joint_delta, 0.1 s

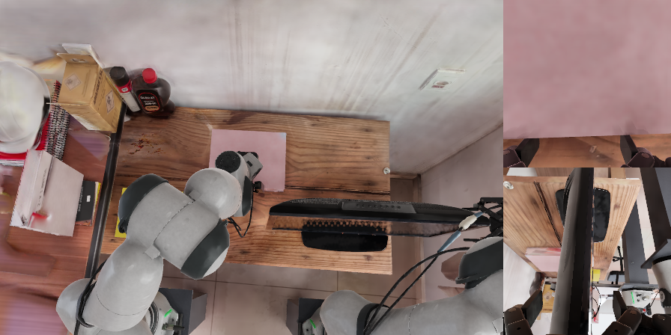R joints -54 28 -9 -103 27 79 18, 306 -596 308, 2 82 -57, -100 1 -3, 80. L joints -37 39 1 -132 -42 170 4, 413 24 28, -2 -10 -99, 1 -99 10, 89. Camera 135 -24 1401, 26 2 -97, 7 -100 0

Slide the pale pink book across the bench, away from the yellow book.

R500500500500500500500501 L499499504505502495500501
